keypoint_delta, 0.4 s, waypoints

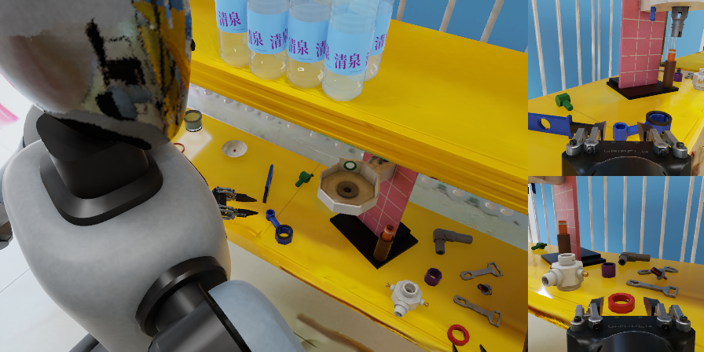R 441 891 354, 7 21 98, 100 0 -7, 57. L -28 868 735, 96 25 8, 9 -1 -100, 44. Camera 924, 0 71 70, 100 0 0

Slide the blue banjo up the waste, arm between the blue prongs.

R449496507566499509566501463 L500500500500500504500500495
